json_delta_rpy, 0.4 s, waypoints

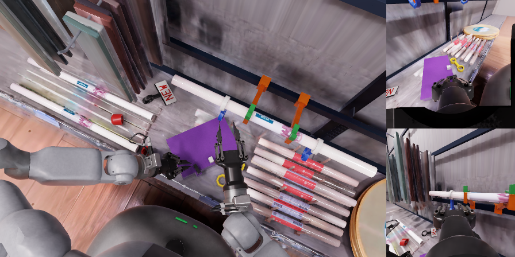R 482 24 387, 84 54 1, 54 -84 0, 39. L 374 91 116, 45 -53 -72, -77 -64 -1, 9. Camera 181 -19 1291, 26 13 -96, 45 -89 0

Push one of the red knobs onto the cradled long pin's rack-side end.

{"right": {"position": {"x": 0.2, "y": -0.2, "z": -0.2}}, "left": {"position": {"x": -31.2, "y": 137.2, "z": -35.2}, "rotation": {"roll": 1.3, "pitch": 0.4, "yaw": 25.5}, "grip": 0.65}}
